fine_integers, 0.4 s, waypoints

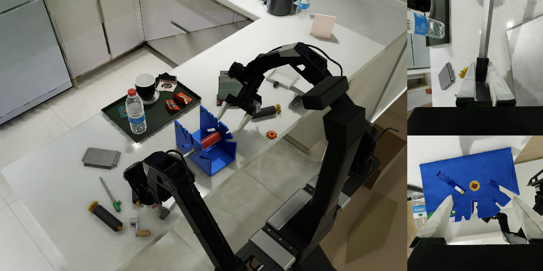R 405 -83 109, -7 74 -67, -99 5 16, 98. L 438 249 63, 59 -52 -61, -75 -9 -65, 19. Camera -235 649 1148, 48 -45 -75, -69 -73 0
40549,-8326,10871,-16603,18771,8922,9789,43755,24852,6338,-18017,20465,-13279,1867

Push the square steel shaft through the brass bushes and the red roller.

40578,-8368,10878,-16593,18756,8911,9890,43175,24859,6841,-18392,20530,-12816,260
